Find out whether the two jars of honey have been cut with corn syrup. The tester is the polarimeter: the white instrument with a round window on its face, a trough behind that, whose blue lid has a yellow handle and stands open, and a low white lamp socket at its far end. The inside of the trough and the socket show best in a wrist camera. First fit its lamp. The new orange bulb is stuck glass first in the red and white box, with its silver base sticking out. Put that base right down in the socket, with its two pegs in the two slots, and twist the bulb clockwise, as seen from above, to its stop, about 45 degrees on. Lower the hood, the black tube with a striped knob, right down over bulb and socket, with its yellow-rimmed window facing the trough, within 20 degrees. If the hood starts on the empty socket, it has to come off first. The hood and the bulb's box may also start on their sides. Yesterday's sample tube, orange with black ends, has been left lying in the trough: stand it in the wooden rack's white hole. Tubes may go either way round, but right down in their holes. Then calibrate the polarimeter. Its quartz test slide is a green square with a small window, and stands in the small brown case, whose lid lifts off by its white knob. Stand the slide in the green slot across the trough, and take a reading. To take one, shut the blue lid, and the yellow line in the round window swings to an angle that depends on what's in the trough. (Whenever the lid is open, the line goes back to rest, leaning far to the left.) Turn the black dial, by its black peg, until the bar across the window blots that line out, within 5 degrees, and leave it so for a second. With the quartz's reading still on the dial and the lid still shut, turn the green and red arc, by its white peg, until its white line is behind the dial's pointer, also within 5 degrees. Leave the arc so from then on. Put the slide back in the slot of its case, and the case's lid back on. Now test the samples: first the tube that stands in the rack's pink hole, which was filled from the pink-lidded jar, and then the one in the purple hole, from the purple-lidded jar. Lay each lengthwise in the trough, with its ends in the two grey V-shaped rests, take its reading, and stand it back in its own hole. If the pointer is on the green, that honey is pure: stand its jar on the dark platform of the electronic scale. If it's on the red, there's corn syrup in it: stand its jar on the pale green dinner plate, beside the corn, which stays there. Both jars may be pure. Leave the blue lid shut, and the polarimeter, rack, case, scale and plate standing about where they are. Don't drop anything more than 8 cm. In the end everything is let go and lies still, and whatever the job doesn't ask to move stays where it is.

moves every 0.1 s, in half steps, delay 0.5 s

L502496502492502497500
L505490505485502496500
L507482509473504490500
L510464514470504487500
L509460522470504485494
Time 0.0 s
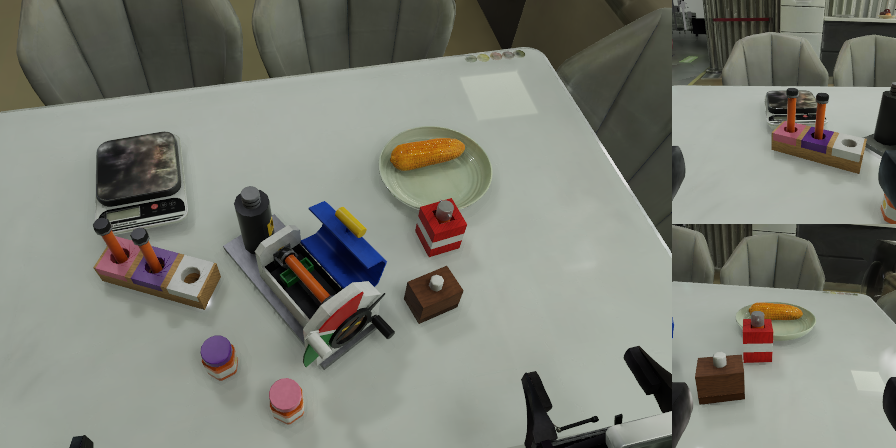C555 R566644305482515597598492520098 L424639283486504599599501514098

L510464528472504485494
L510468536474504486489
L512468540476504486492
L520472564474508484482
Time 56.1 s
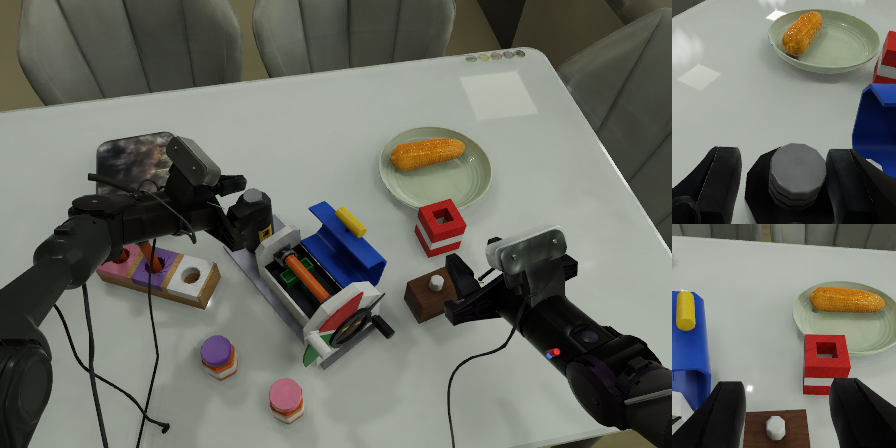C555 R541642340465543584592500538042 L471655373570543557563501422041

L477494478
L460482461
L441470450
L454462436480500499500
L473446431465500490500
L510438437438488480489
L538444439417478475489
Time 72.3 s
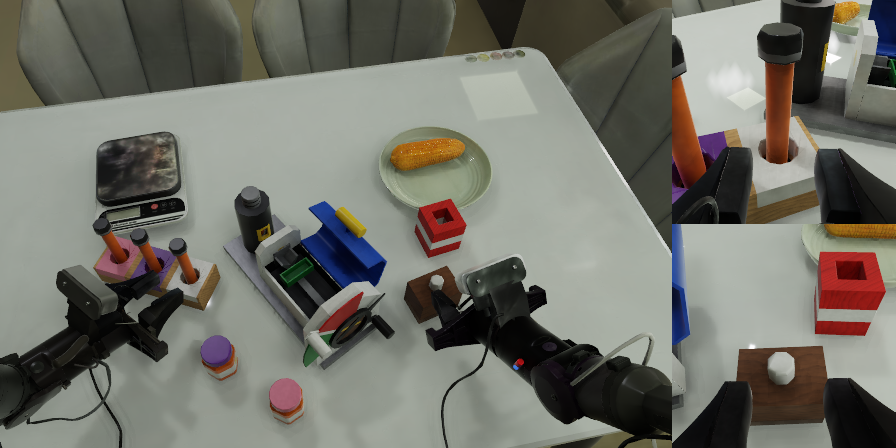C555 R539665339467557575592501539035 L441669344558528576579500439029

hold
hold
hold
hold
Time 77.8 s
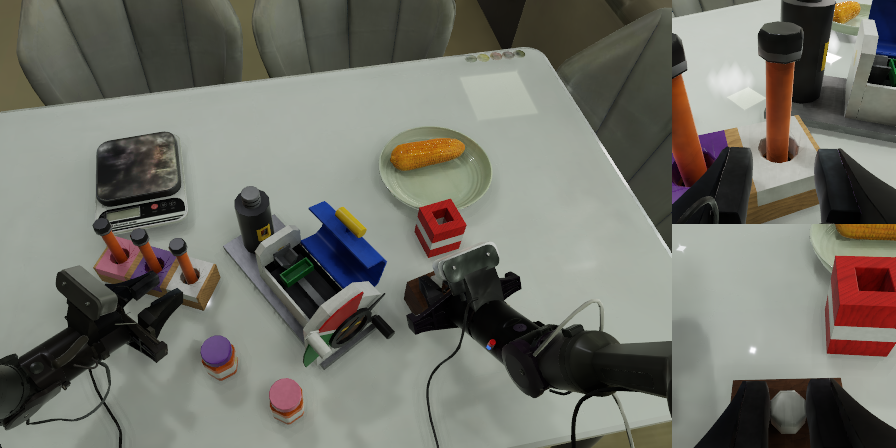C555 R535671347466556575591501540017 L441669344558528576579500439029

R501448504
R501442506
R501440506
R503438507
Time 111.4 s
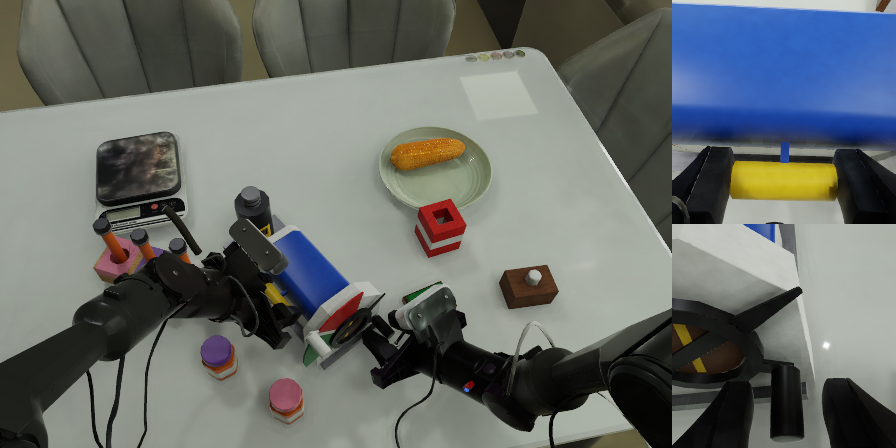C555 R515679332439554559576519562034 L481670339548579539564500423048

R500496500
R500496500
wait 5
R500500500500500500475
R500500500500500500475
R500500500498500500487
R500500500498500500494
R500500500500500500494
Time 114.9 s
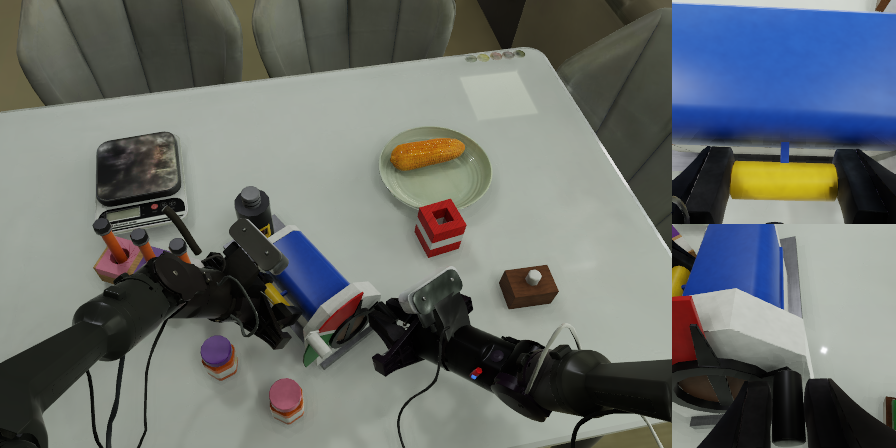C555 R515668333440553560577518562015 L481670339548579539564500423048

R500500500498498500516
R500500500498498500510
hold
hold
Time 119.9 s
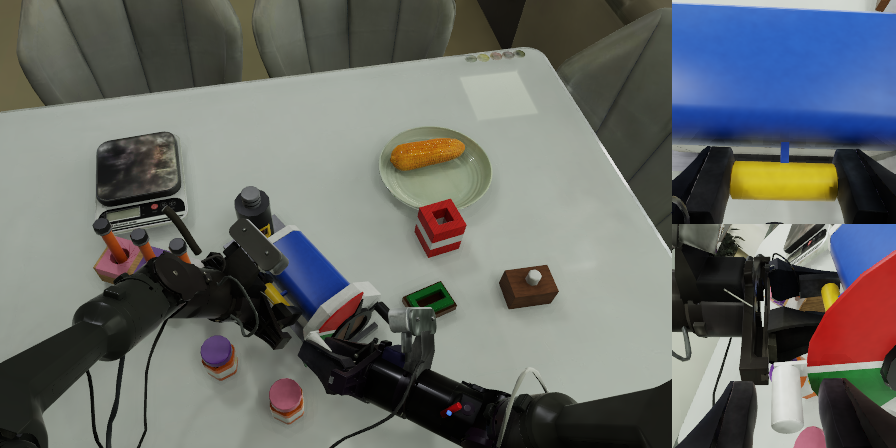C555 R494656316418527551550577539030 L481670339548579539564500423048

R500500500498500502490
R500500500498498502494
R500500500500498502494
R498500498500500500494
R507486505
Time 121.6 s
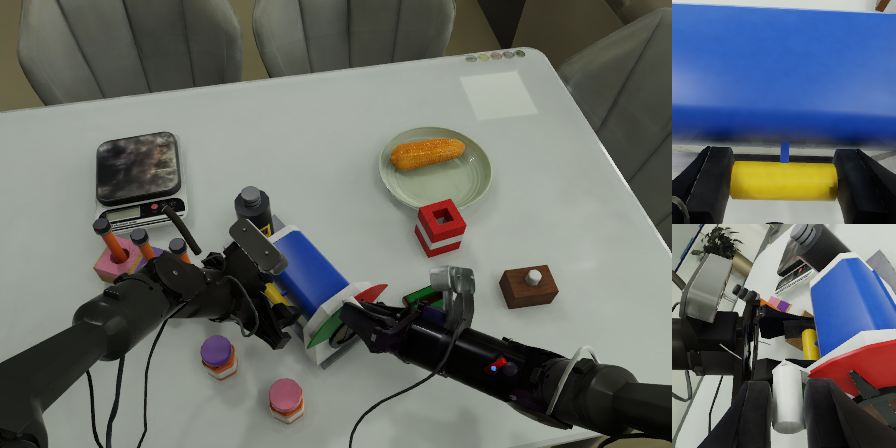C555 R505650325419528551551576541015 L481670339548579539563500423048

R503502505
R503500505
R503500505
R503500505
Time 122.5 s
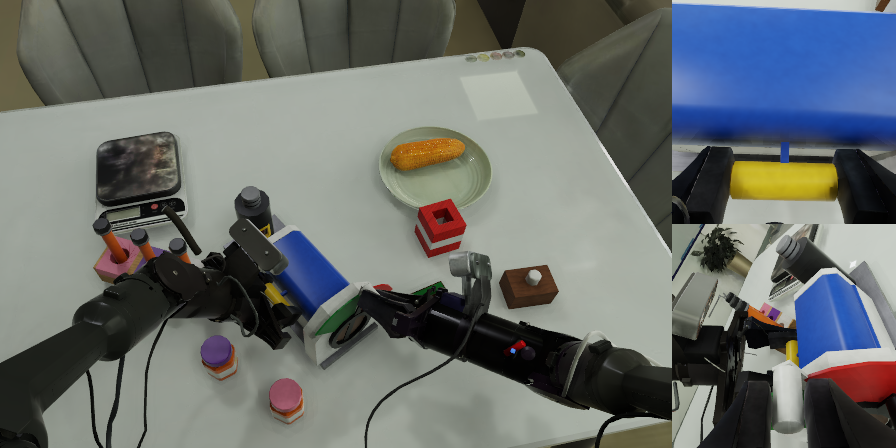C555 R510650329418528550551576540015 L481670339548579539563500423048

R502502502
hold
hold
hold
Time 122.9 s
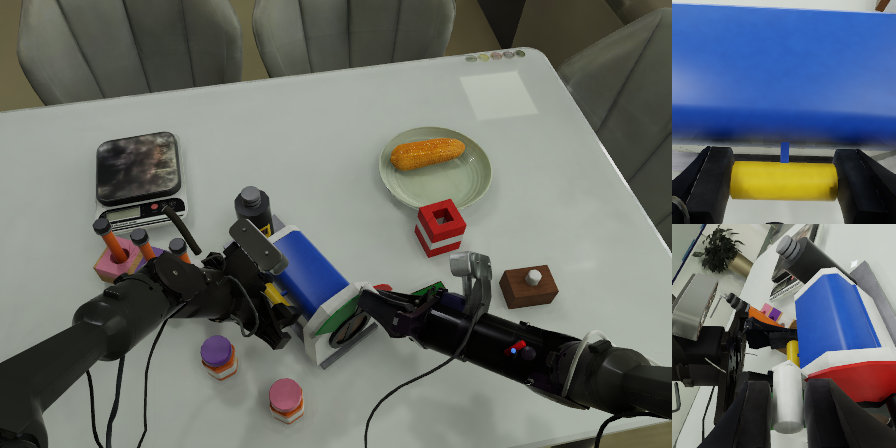C555 R510650329418527550550577540015 L481670339548579539563500423048

hold
hold
R500500500498500500516
R500500500498500500516
R500500500498500500511
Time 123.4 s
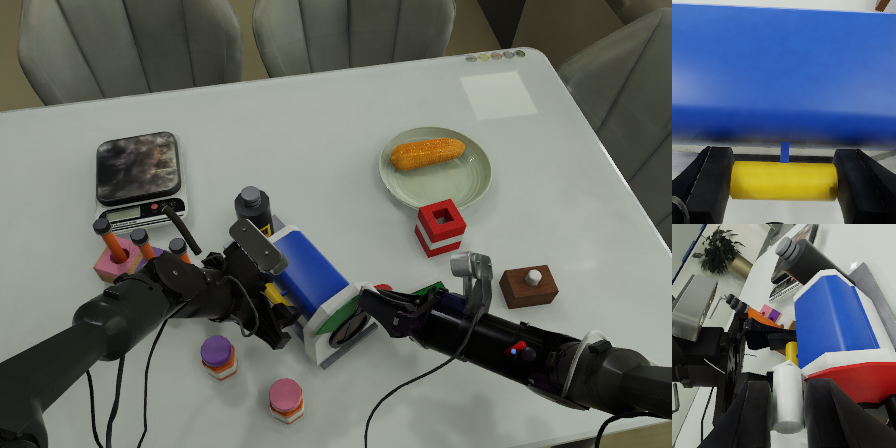C555 R510650329418527551550576540015 L481670339548579539563500423048

R498502498
R499502496
R499502496
R512500488
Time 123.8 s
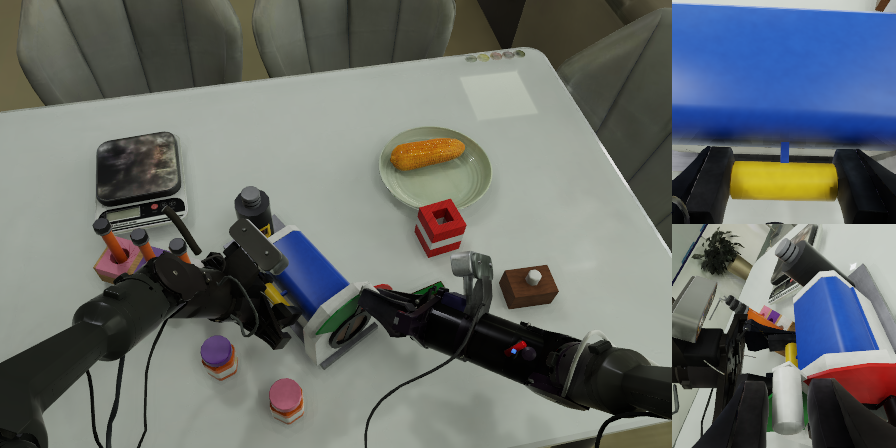C555 R510650329419527552550577540024 L481670339548579539563500423048

R527496482
R552492468498500498500
R570492454496502497500
R600494467509518481500
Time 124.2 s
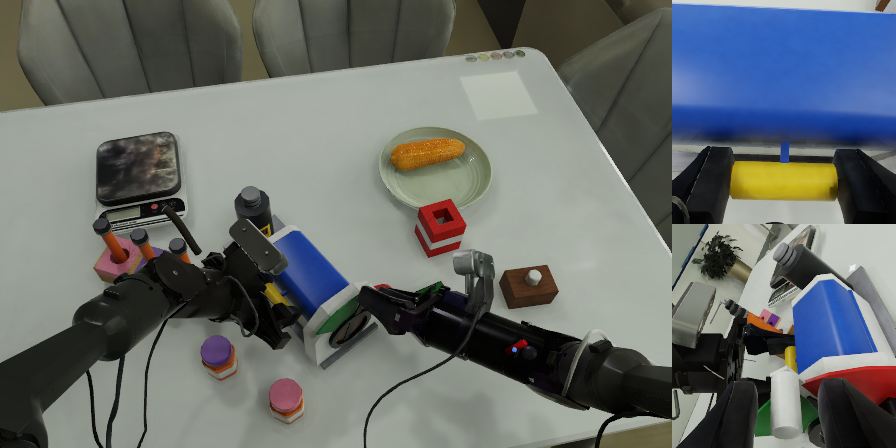C555 R511650330419527552550577538030 L481670339548579539563500423048

R624498487524532463500
R647508515534550437500
R662516536538560417500
R676518538527566409500
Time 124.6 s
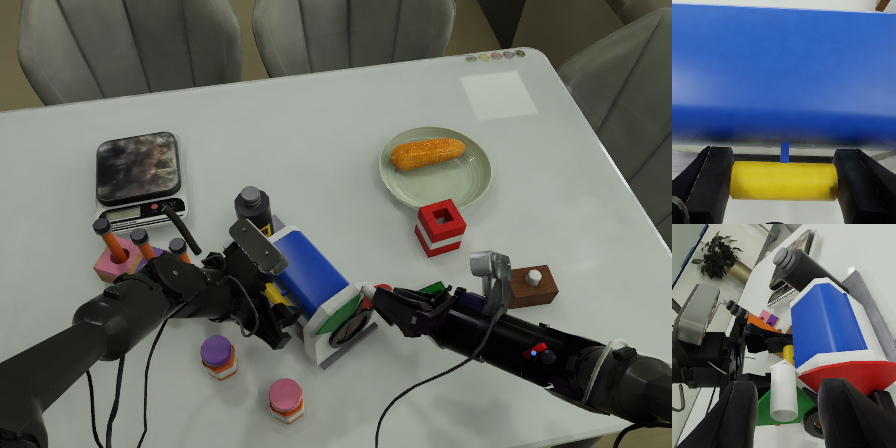C555 R518647327420527553551577539030 L481670339548579539563500423048

R685514534514570411500
R666512510499562429500
R643506492492554446500
R598504483489538468500
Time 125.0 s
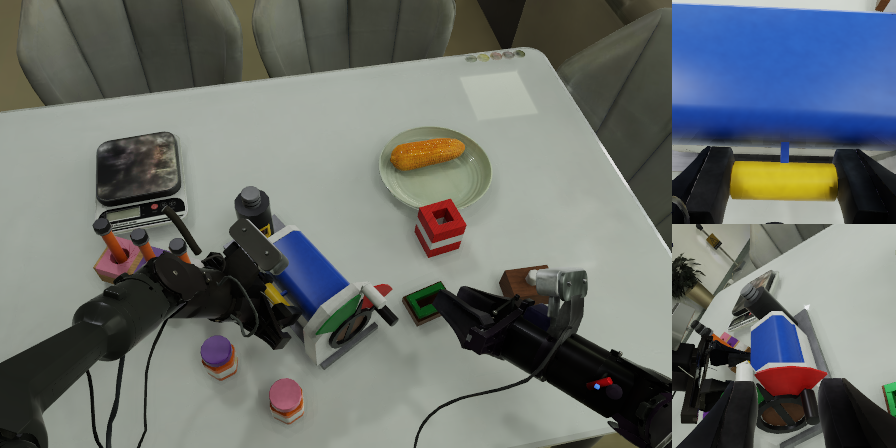C555 R536643327437530571572556541030 L481670339548579539563500423048

R565506484491526478500
R536512490492514489500
R519516495491508493500
R510518500491504494500
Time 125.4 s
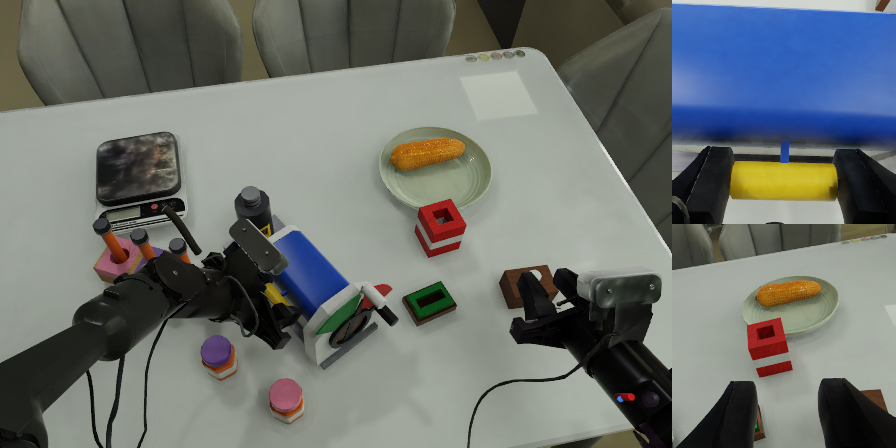C555 R563642331482538591598512515030 L481670339548579539563500423048

R508518499491502494500
R506518501493502495500
R504518501492502497500
R504516501492502497500
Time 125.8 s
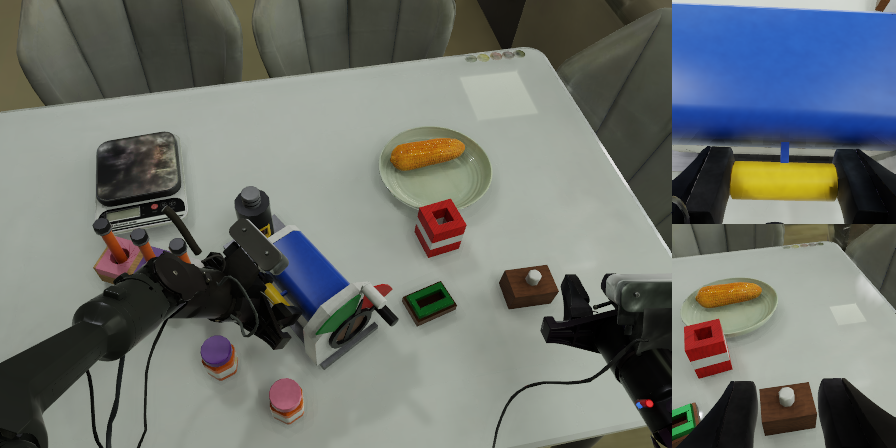C555 R573640329498539592600502501030 L481670339548579539563500423048

R502514500494502497500
R500508500
R498504502
hold
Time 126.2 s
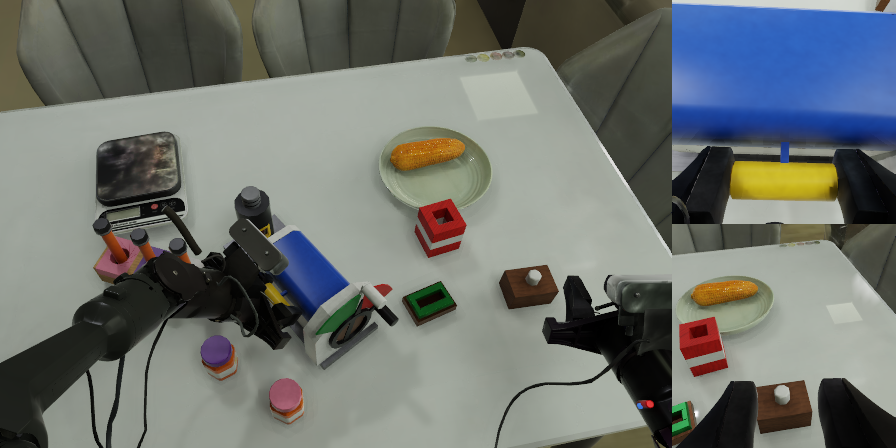C555 R574640329499540592600501501030 L481670339548579539563500423048

hold
hold
hold
hold
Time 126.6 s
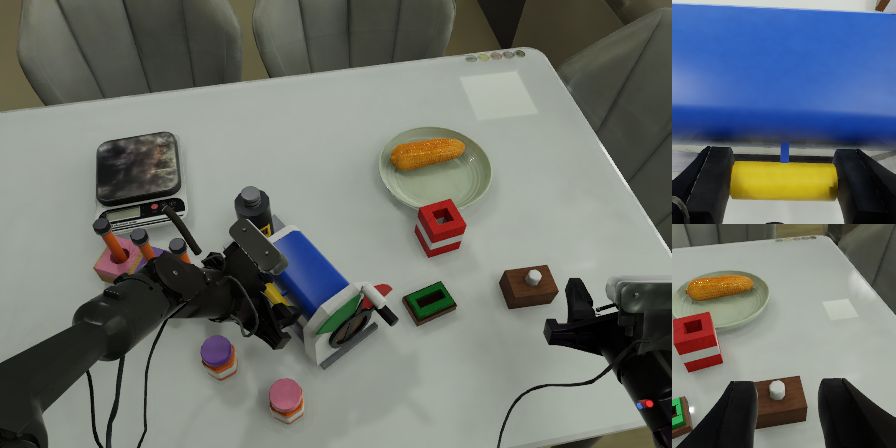C555 R575641328500542591600500500030 L481670339548579539563500423048

L496488497
L495476495498498500490
L508450503
L522424512
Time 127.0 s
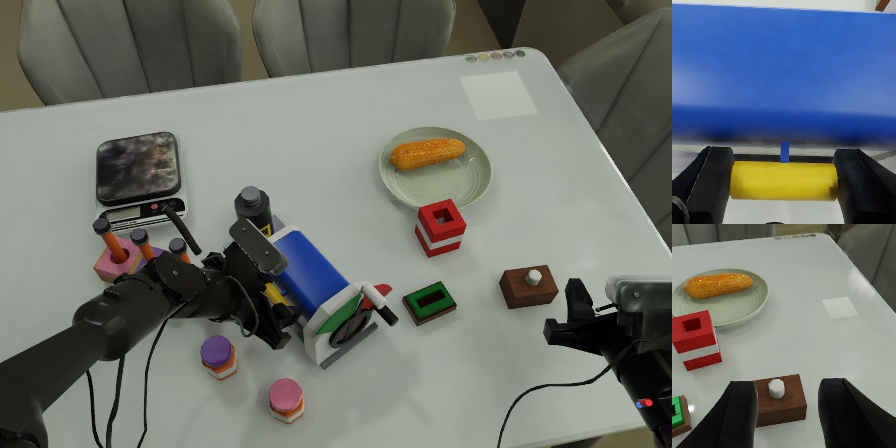C555 R575642328500542591600500500030 L481670339548579539563500423048

L546404532
L565388549503498492490
L590396571507496491490
L606420584510496489490
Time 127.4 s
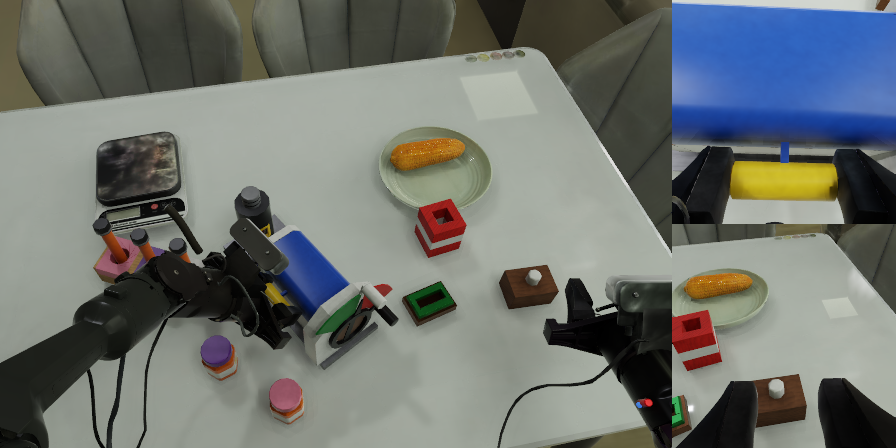C555 R575642328500542591600500500030 L481670339547579538563500423048

L603462579507494491490
L588492569503494494490
L559508548
L538512530
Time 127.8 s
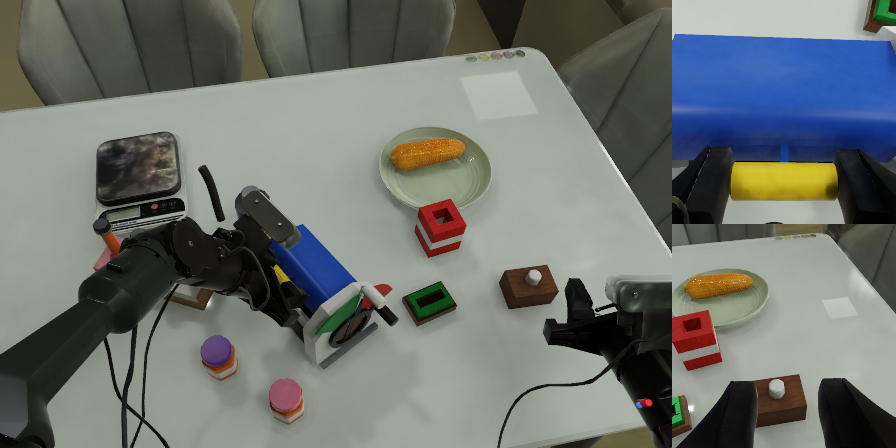C555 R575642328500542591600500500030 L485659343546582534562499421048

L516508513498496500515
L506504503498496500515
L498498498498496500509
L501496494
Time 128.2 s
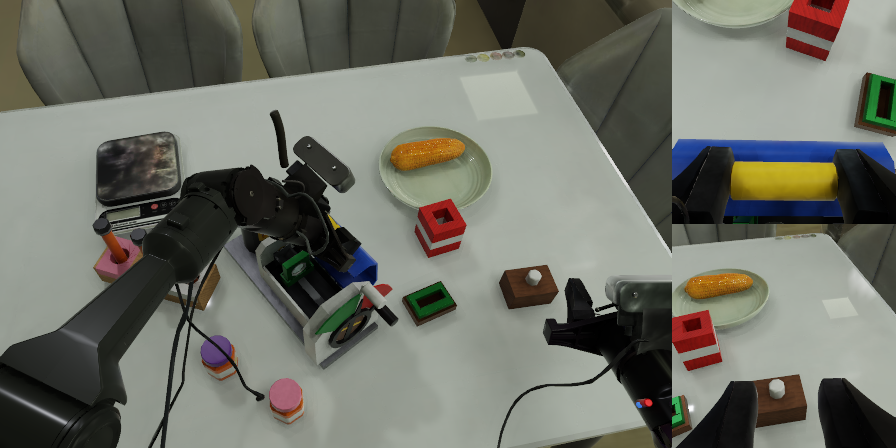C555 R575642328500542591600500500030 L502652356549578538562499421048

L503496494
L503496494
L497468495505496497500
L492440497511496496500
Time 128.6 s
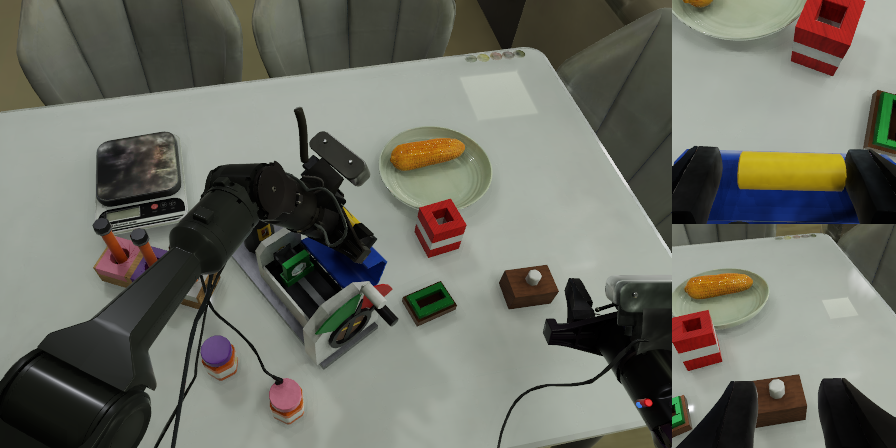C555 R575642328500542591600500500030 L505654360549578539563499422061

L478426486511496496500
L468412475509496495500
L449414466504496499482
L431420465504496499482
L415458472501496504474
L410496478497496508482
L433520489497494506491
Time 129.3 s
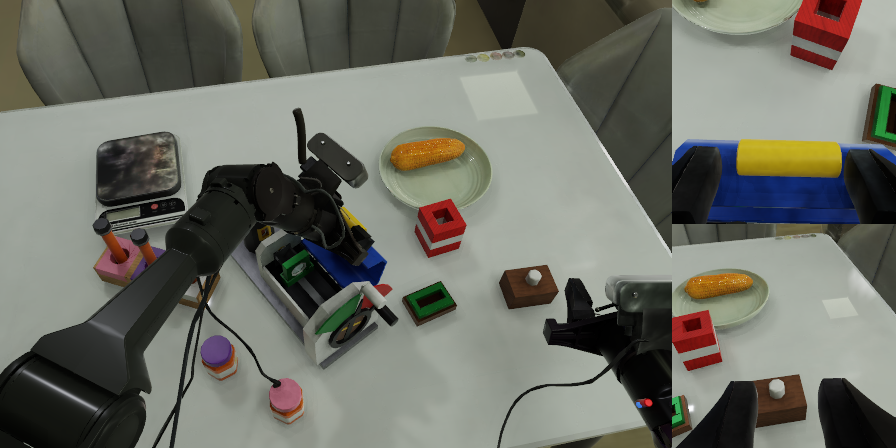C555 R575642328500542591600500500030 L503654358547580538563500422061

L454526499499494504500
L482504511506494499500
L500488522511494494500
L508474524513494492500
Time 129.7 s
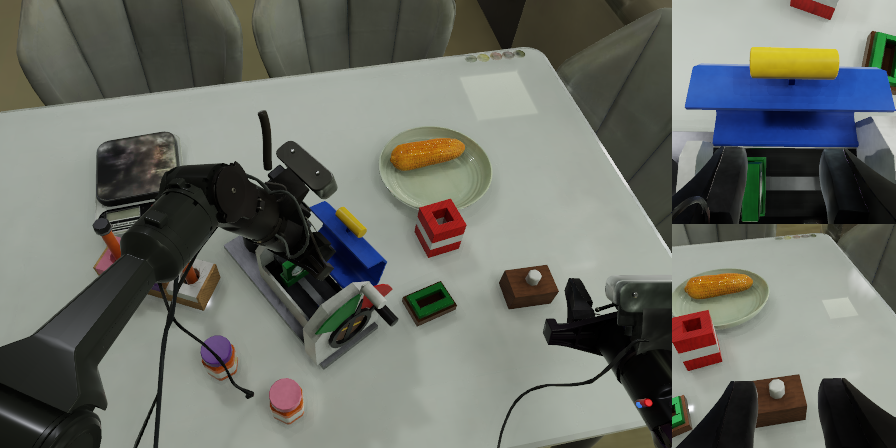C555 R575642328500542591600500500030 L491653350542585531561499421031

L509464520513494492500
L509458518514492490500
L509456518512492490500
L507456517512492490500
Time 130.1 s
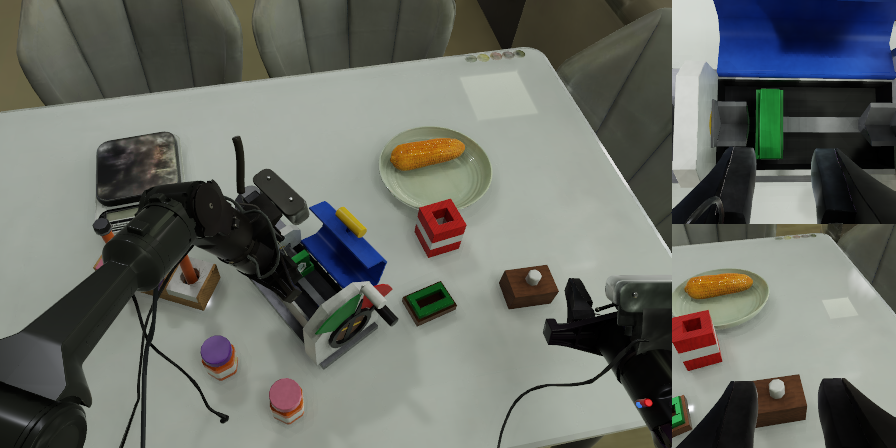C555 R575642328500542591600500500030 L483663347537590525561497421026

L510454516512492490500
L508458515511494492500
L506464511509496493500
L503476507505496497500
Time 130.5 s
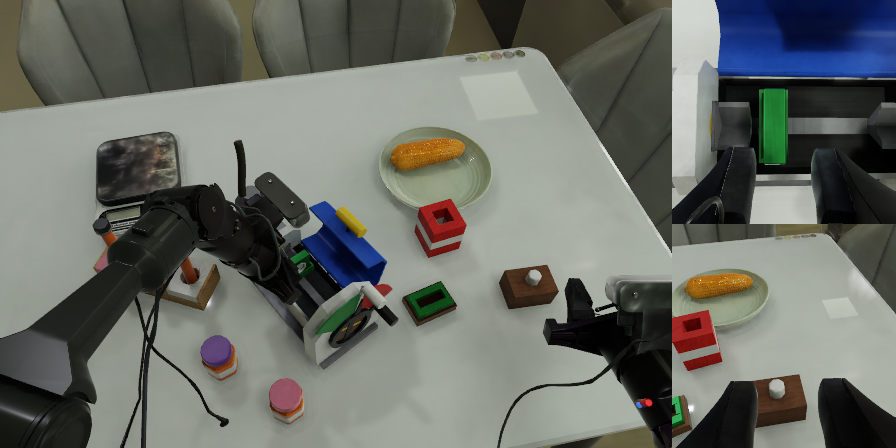C555 R575642328500542591600500500030 L482665348537590525560497420026

L501488504
L502496502
hold
hold
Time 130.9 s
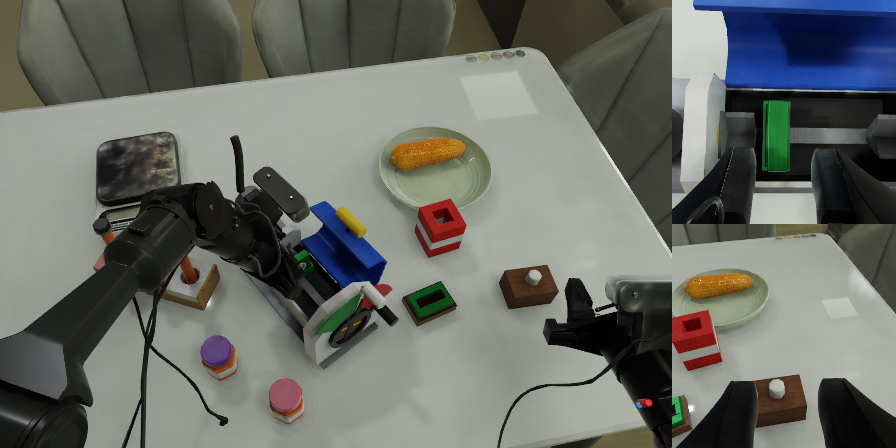C555 R575642328500542591600500500030 L483662349538588528562499421026

hold
hold
L501508504
L507514509
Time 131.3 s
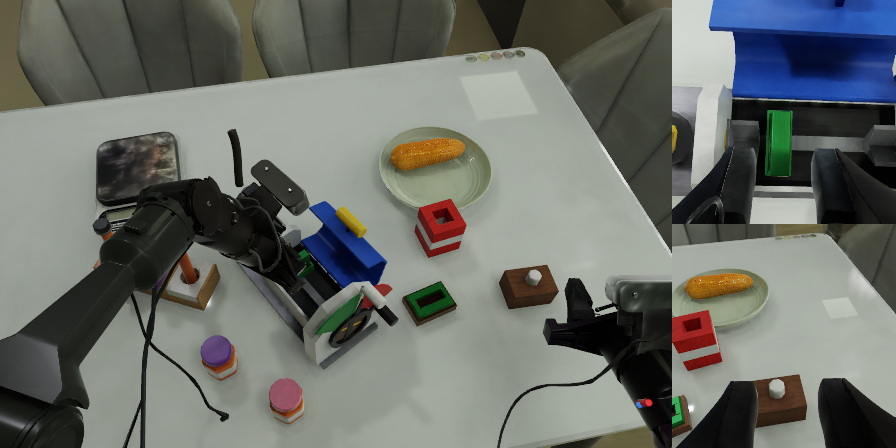C555 R575642328500542591600500500030 L484659350539587530563499422026

L514530514500502498500
L519546519
L520546515
L519534509
L514518502
L512510500
L508506499
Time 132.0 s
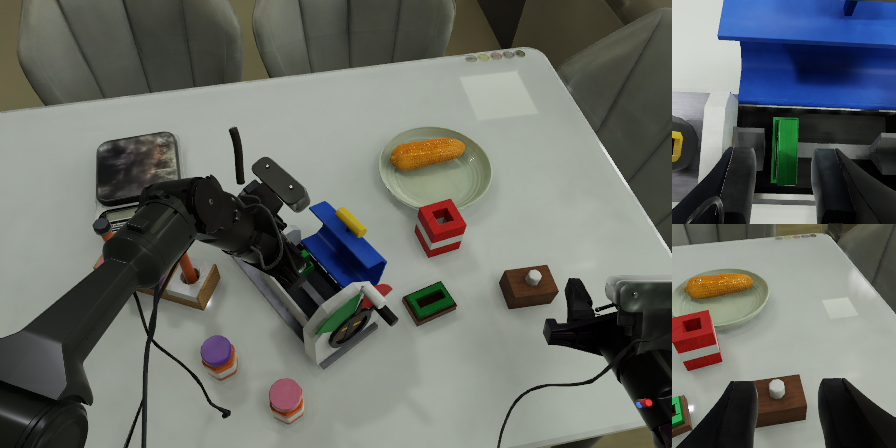C555 R575642328500542591600500500030 L484661352539586531564499423026

L508506499
L506506499
L506506499
L506506499
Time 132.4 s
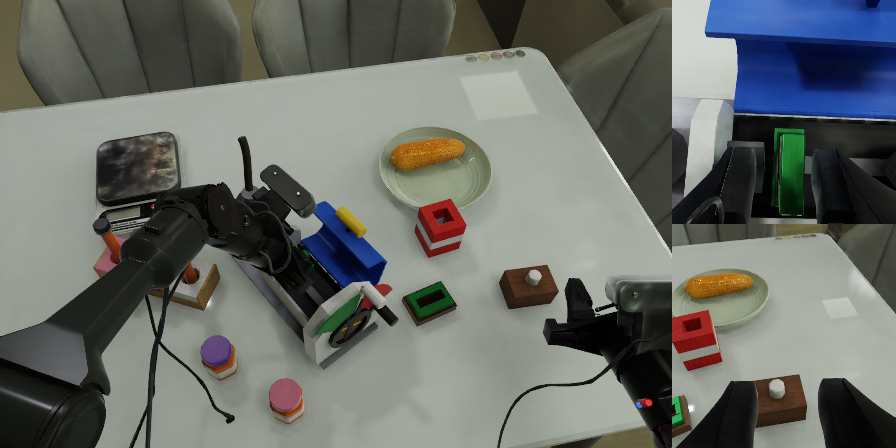C555 R575642328500542591600500500030 L486665353539587531564499423026

L504504499
hold
hold
hold
hold
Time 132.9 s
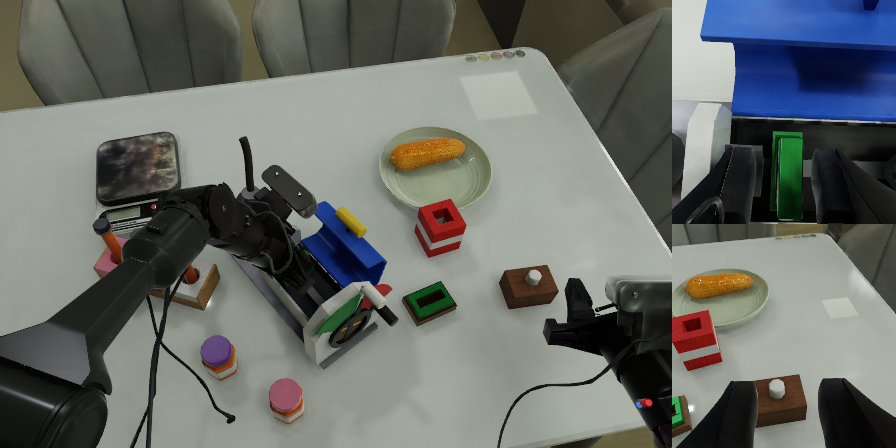C555 R575642328500542591600500500030 L486666353540586531563498422026

L506508501
L510516504
L510514504
L506508503
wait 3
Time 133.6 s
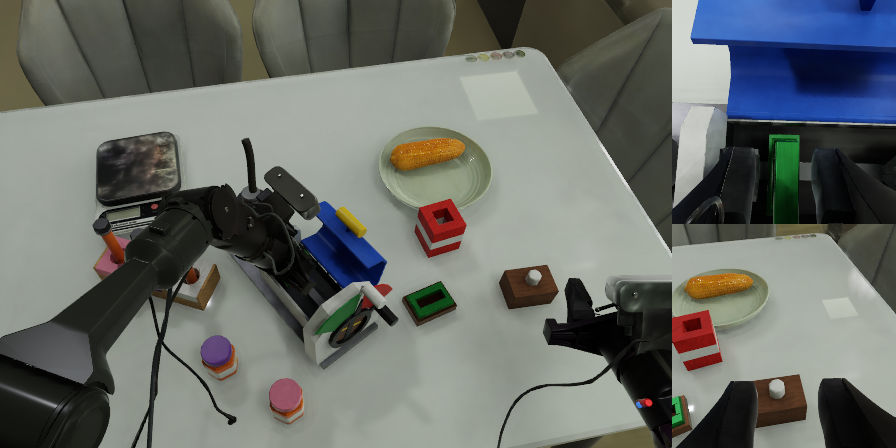C555 R575642328500542591600500500030 L488667353540586531563498422026

hold
L498500500500500500495
L498500500500500500495
L498500500500500500495
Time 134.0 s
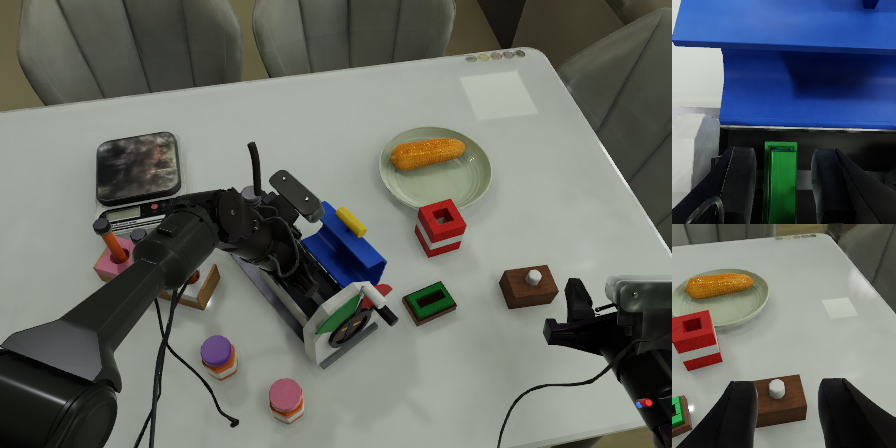C555 R575642328500542591600500500030 L488668354540586530563498422026

L498500500498500500495
L500500500500500500495
L498500500500500500495
L498500500498500500495
L498500500498500500495
L500500498498500500495
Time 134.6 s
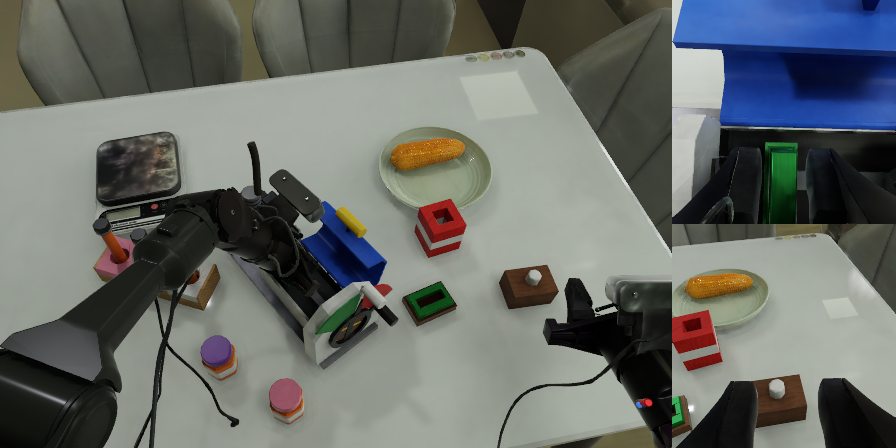C555 R575642328500542591600500500030 L488668354540586530563498422019

L500502498498500500495
L500502498498500500495
L500502498500500500495
L500502498500500500508
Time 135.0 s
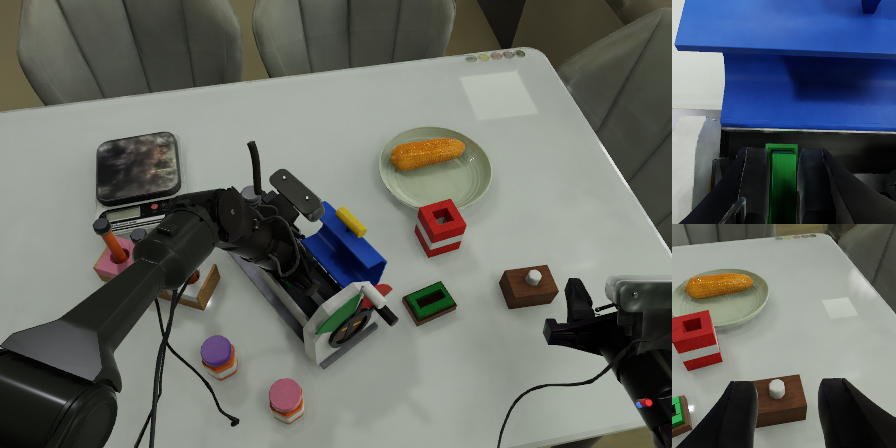C555 R575642328500542591600500500030 L488668354540586531563498422013

L500500498
hold
hold
L498490498
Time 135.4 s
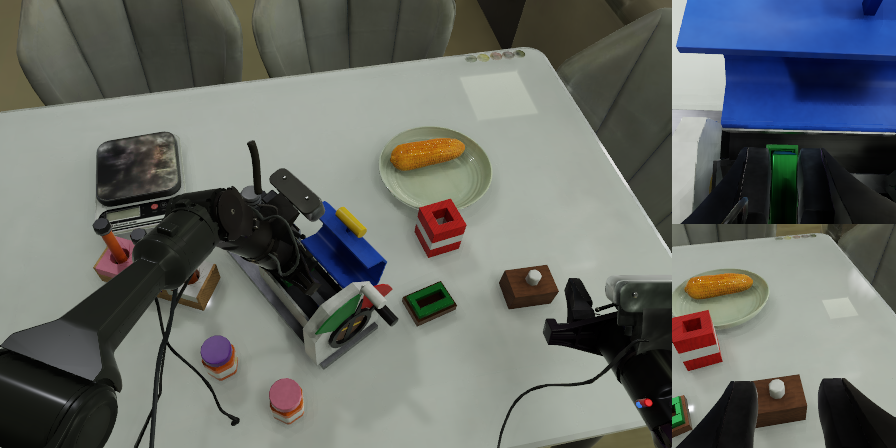C555 R575642328500542591600500500030 L488668354540586531563498422012

L498478498
L500464498
L500450498
L500440498
L500432498
L516410488503500496500
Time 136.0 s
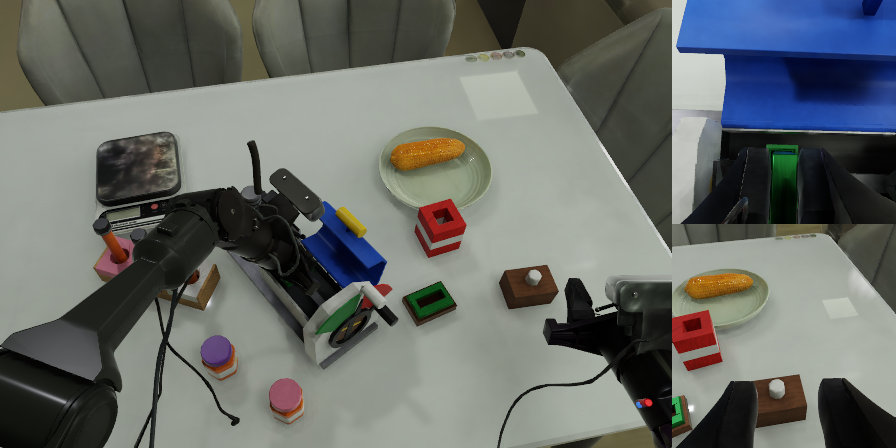C555 R575642328500542591600500500030 L488668354540586530563498422012

L533392481503500494500
L574382467502500488500
L608380456501500484500
L641410468505500479500
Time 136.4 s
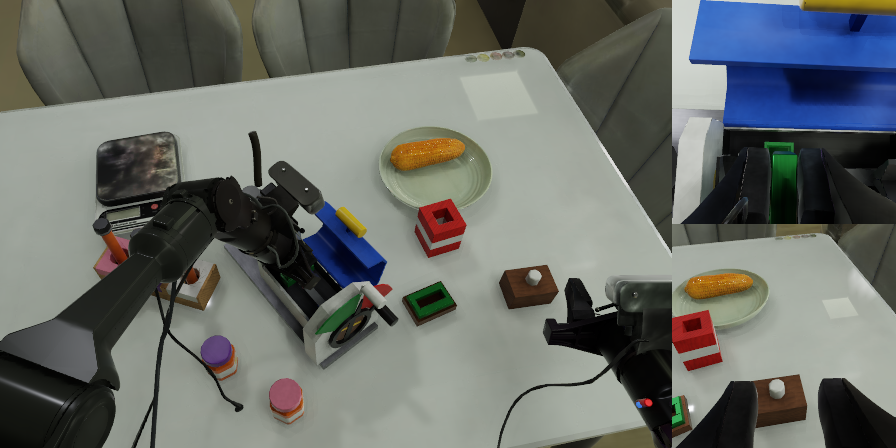C555 R575642328500542591600500500030 L488664353540587528562496422012

L659438483512500476500
L657492507517502482500
L650532526522504487500
L624558536529508497500
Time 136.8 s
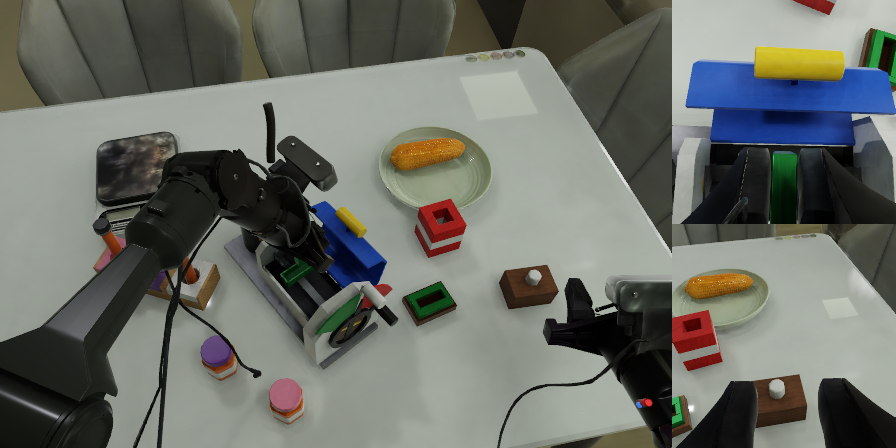C555 R575642328500542591600500500030 L496649351544586527562493422012

L603566539534510501500
L569556523523514508500
L545542507512520514500
L520532491501520518500
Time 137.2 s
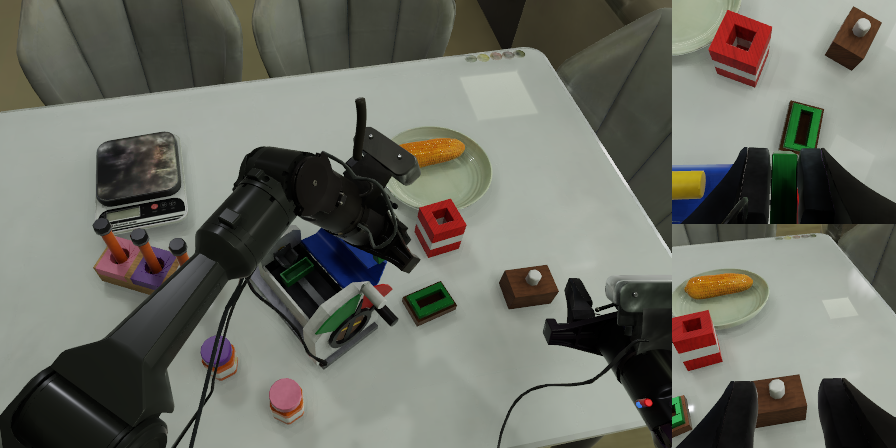C555 R575642328500542591600500500030 L521644347552580529559490420012

L499532480493520521500
L496518485496514514500
L499506496501508504500
L503486505508502499500
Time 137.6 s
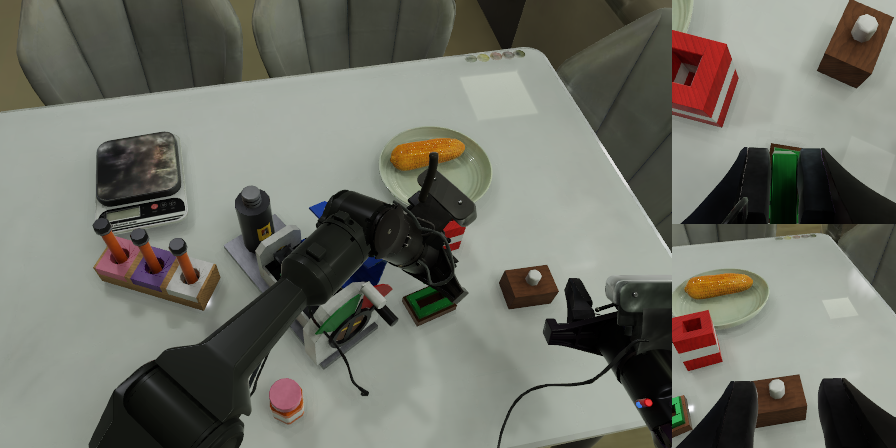C555 R575642328500542591600500500030 L537662349551581529552498415012

L505472509511500496500
L507468509511500496500
L507468509509500495500
L507468509509500495500
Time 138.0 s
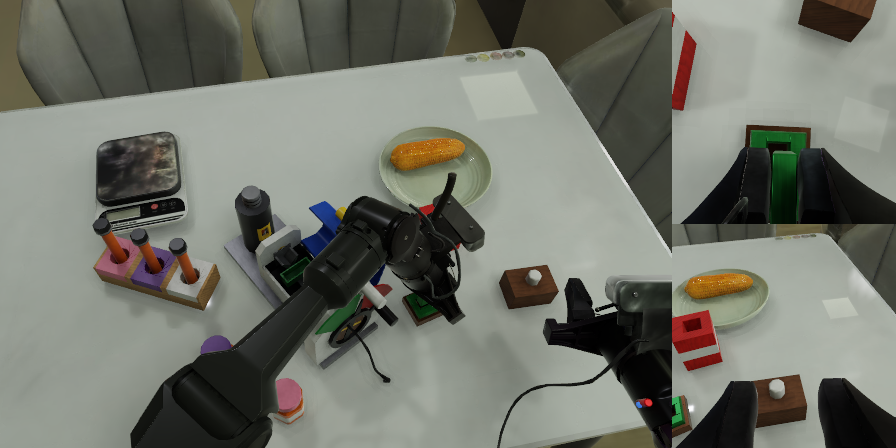C555 R575642328500542591600500500030 L537673345544588518543497410012

L505468509509500495500
L505470507509500495500
L503474507507500497500
L503478505507500497500
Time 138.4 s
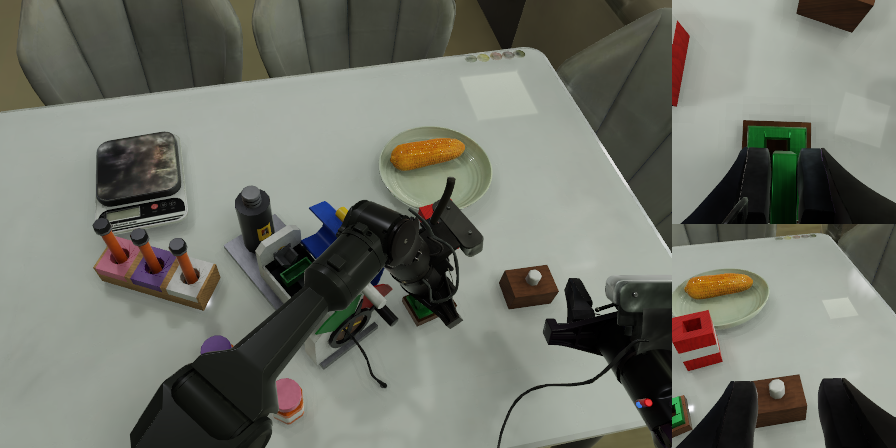C555 R575642328500542591600500500030 L537674345543588518543497410012

L502488502
L502496500
hold
hold
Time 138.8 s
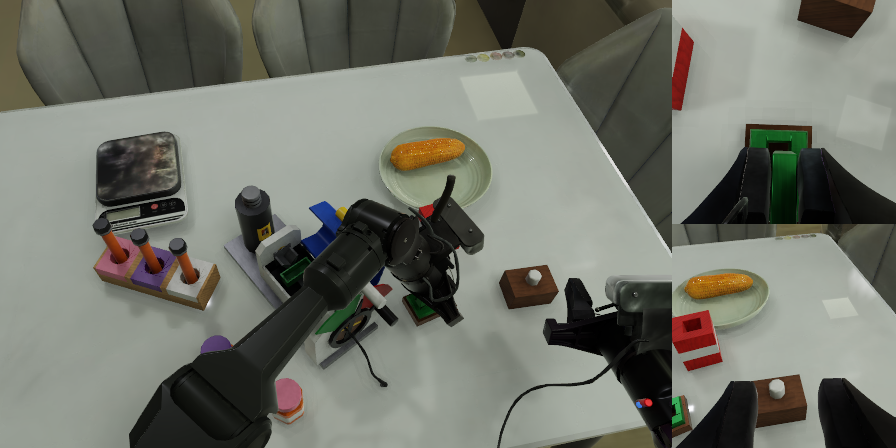C555 R575642328500542591600500500030 L537672345544588519543498410012

hold
hold
hold
hold
